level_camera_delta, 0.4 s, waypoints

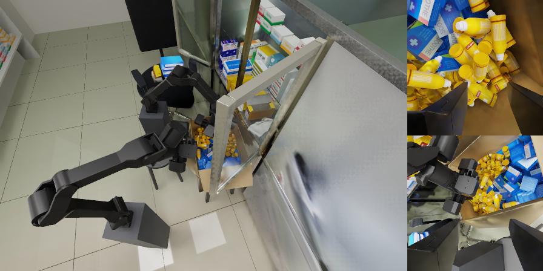R -63 624 381, 40 70 58, -9 67 -74, 44. L 25 877 627, -25 96 15, -90 -29 32, 34. Camera 824, 0 83 56, 100 0 0

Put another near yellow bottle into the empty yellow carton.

R500500500 L478586517498500501501
